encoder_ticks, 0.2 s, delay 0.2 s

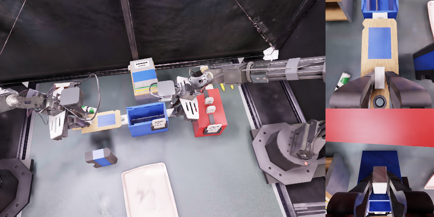R joints -34 2 35 33 32 -61, 174 -108 80, -3 51 -86, -100 -4 1, 18. L joints 38 -14 45 -27 35 52, 163 169 120, 2 -50 -86, -100 -4 0, 13. Camera -122 -38 732, 43 -6 -90, -14 -99 0
1663,2076,2442,2429,2416,1350,18,2480,1888,2556,1741,2447,2644,13

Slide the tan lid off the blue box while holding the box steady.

1662,2076,2442,2429,2416,1350,7,2561,1841,2649,1677,2442,2774,2
